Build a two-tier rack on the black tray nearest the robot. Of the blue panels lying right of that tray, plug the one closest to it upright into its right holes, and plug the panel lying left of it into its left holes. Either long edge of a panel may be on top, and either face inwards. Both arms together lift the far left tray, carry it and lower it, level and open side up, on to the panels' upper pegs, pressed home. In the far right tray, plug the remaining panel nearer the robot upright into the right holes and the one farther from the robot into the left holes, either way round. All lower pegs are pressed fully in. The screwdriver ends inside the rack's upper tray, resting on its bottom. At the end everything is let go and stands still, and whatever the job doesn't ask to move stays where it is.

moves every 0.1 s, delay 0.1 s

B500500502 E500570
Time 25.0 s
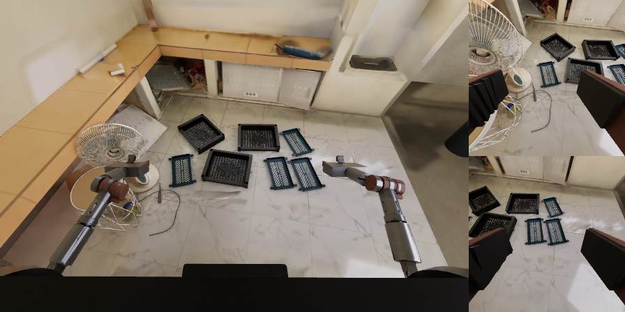C554 R619692376503569573600499498072e619646245 L385690377499566575600501500072e381645245 E500557

R502500500 E500570
R502500500 E500530
hold
hold
R502507500e501507500 L500507500e500507500
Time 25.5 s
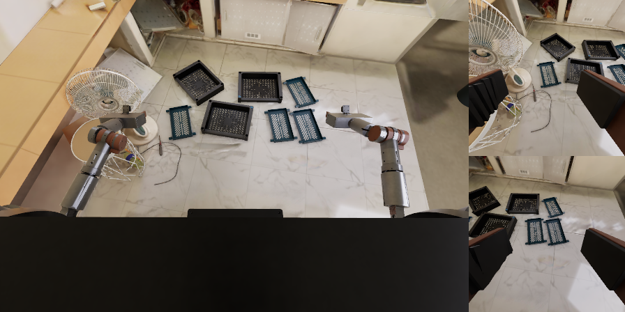C568 R620690382501569573600499500072e622645251 L386688379498567575600501502072e383644247 E500568

R501514500e500514500 L500515500e500514500
R500518500e500518500 L500519500e500518500
R500518500e500518500 L500518500e500519500
R500518500e500519500 L500518500e500519500
R501518500e500518500 L500518500e500518500
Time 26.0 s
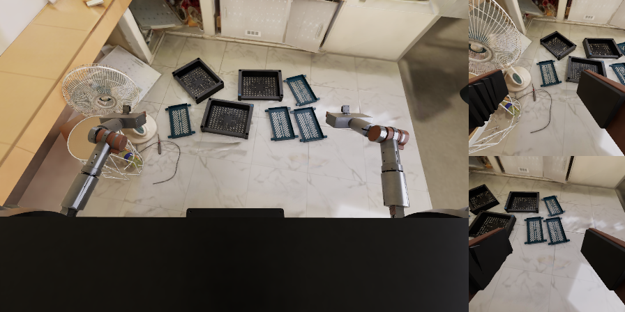C568 R617692382501569573600499500072e620646251 L383691379498567574600501502072e381645247 E500568

R501518500e500518500 L500518500e500518500
R501518500e500518500 L500518500e500518500
R500518500e500519500 L499518500e500519500
R500518500e500519500 L499518500e500519500
R500519500e500518500 L500519500e500518500
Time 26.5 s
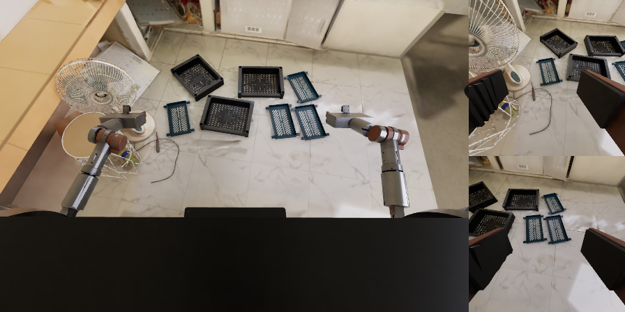C569 R614694377502569573600499499072e616648246 L380692375498567574600501501072e377647243 E500568

R500519501e500518500 L500519500e500518500
R500518500e500518500 L500518500e500518500
R501518500e501518500 L500518500e500518500
R501518500e501518500 L500518500e500518500
R500518500e500519500 L500518500e499519500
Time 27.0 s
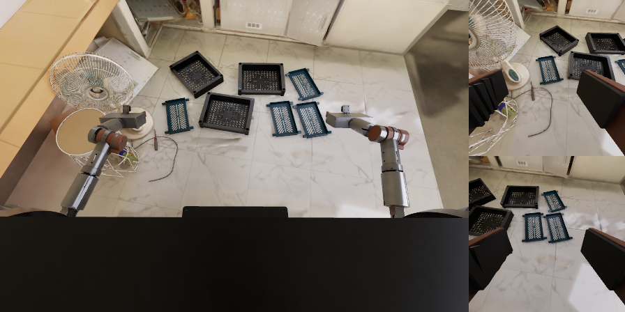C567 R620689382502569573600499498072e621643250 L386688381499567575600501501072e383642249 E500568

R500518500e500519500 L500518500e499519500
R501518500e500518500 L500519500e500518500
R501518500e500518500 L500518500e500518500
R500518500e500518500 L500518500e500518500
R500519500e500518500 L500519500e500518500
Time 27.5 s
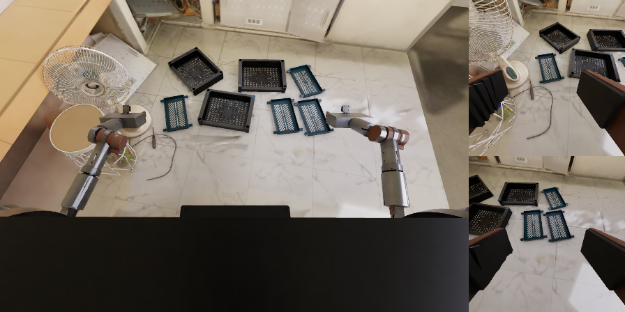C568 R620690377502569573600499498072e621644246 L386688377499567575600501501072e382643245 E500568

R500519500e500518500 L500519500e500518500
R501518500e500519500 L500518500e500519500
R501518500e500519500 L500518500e500519500
R500518500e500518500 L500519500e500518500
R500518500e500518500 L500518500e500518500
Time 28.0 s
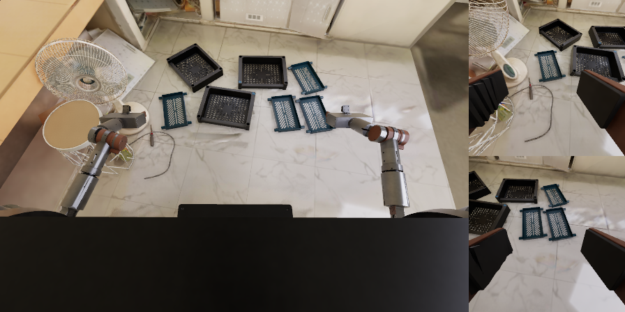C568 R617691378502569573600499498072e618645247 L383690378499567574600501501072e379645246 E500568

R500518500e500518500 L500518500e500518500
R501518500e501518500 L500519500e500519500
R501518500e500518500 L500518500e500519500
R500519500e500519500 L500518500e500519500
R500519500e500518500 L500518500e500518500
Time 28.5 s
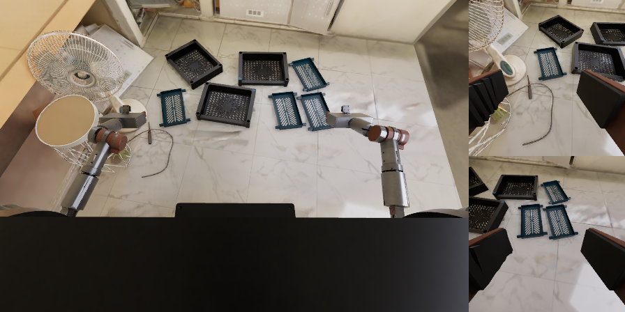C568 R625690383502569573600499498072e625644252 L391689383499567574600501501072e387644251 E500568

R500518500e500518500 L500518500e500518500
R500518500e500518500 L500519500e500518500
R501518500e500518500 L500519500e500519500
R501518500e500519500 L500518500e500519500
R501518500e500518500 L500518500e500519500
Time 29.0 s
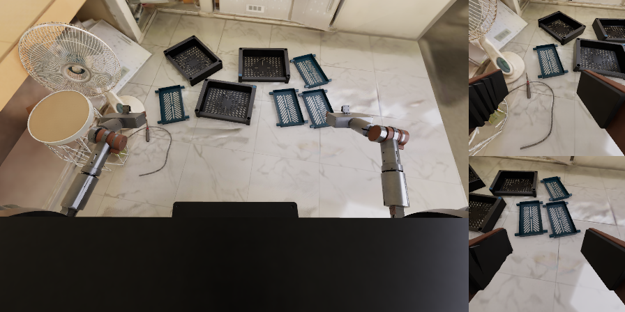C568 R616692379502569573600499498072e616646248 L382690379499567574600501501072e378645247 E500568

R500519500e500518500 L500518500e500518500
R500519500e500518500 L500518500e500518500
R500518500e500518501 L500519500e500518500
R500518500e500518500 L500519500e500518500
R501518501e501518501 L500518500e500519500
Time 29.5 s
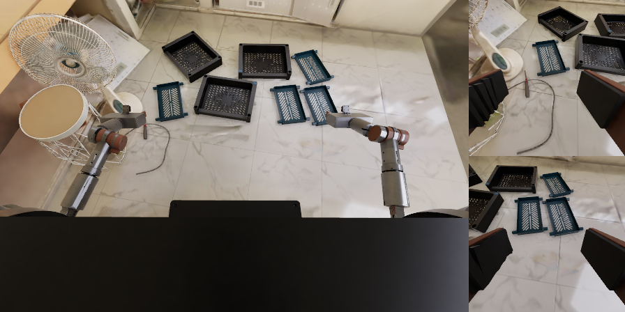C568 R620693374503569573600499497072e619647243 L386692377500567575600501499072e380647245 E500568

R501518500e501519500 L500518500e500519500
R500518500e500519500 L500518500e500519500
R500518500e500518500 L500519500e500518500
R501518500e500518500 L500518500e500518500
R501518500e500518500 L500518500e500518500
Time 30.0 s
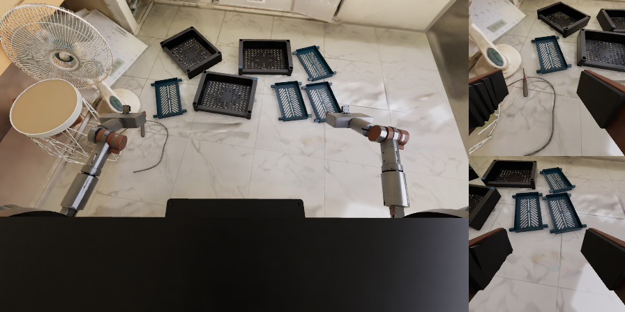C568 R619689381502569573600499499072e620643250 L385687380499567575600501501072e382642248 E500568

R500518500e500518500 L500518500e500518500
R500519500e500518500 L500518500e500518500
R501519500e500519500 L500518500e500519500
R501518500e500519500 L500519500e500519500
R500518500e500518500 L500519500e500518500
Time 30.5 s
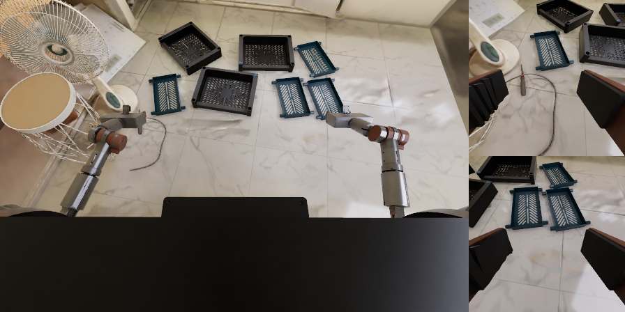C569 R617690374502569573600499499072e618644243 L383688373498567575600501501072e379643241 E500568

R500518500e500518500 L500518500e500518500
R500518500e500518500 L500518500e500518500
R500518500e500518500 L501518500e500518500
R501518500e500518500 L500519500e500519500
R501512501e500513500 L500513500e500513500
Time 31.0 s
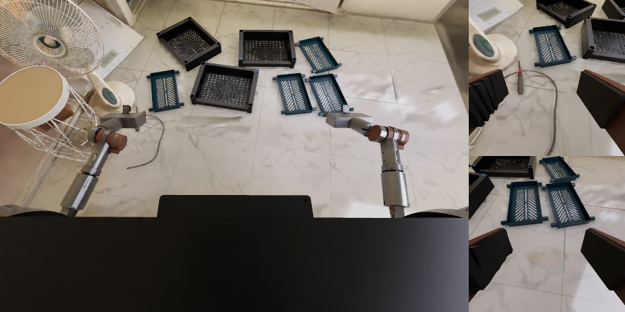C568 R618691379502569573600499498072e618644248 L384689379499567575600501501072e380643247 E500568

R500506500e500506500 L500506500e500507500
R500503500e501504500 L500503500e500504500
R501504500e501505500 L500503500e500505500
R501503500e500506500 L500503500e500506500
R500504500e500505500 L500503500e500505500
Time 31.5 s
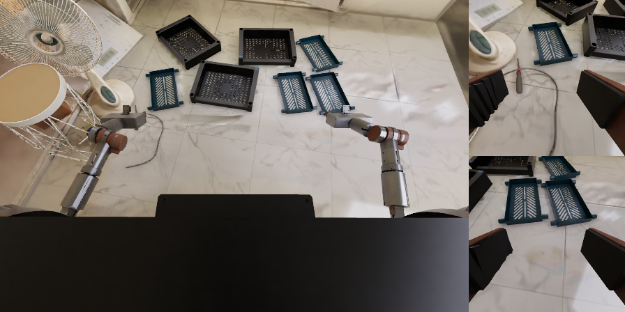C568 R621690379503569573600499498072e621643248 L387688380499567574600501500072e382642248 E500568

R500503500e500503500 L500503500e500503500
R500503500e500504500 L500504500e500504500
R500503500e501505500 L500504500e500505500
R501503500e501506501 L500503500e499506500
R501504500e500505500 L500503500e499505500
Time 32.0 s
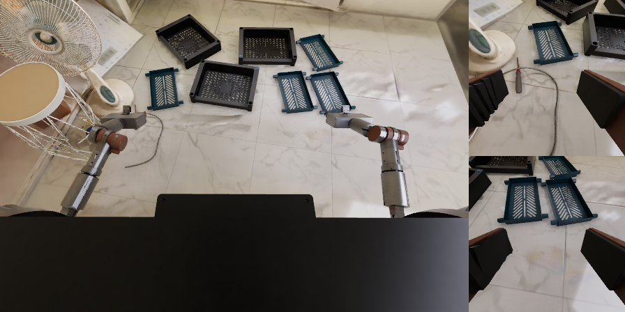C568 R621690379503569573600499498072e621643248 L387688380499567574600501500072e382642248 E500568

R500503500e500504500 L500503500e500504500
R500502500e500505500 L500503500e500505500
R500503500e501506501 L500503500e500506500
R501503501e501505501 L500504500e500505500
Re500503500 L500503500e500503500
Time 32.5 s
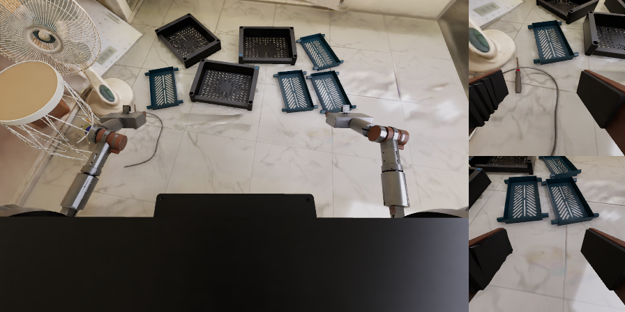C568 R621689379502569573600499498072e621643248 L387688380499567575600501500072e383642248 E500568

Re500503500 Le500503500
Re500503500 Le500503500
Re500503500 Le500503500
Re501502500 Le500503500
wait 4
B505498503
B509496505
B514494507
B517492508
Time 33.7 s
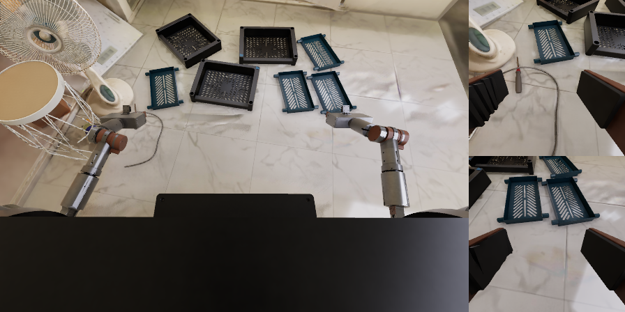C568 R621685380502569573600499498072e622638249 L387683380499567574600501500072e383638248 E500568

B518492508
B518492509
B518492509
B518492509
B518491509
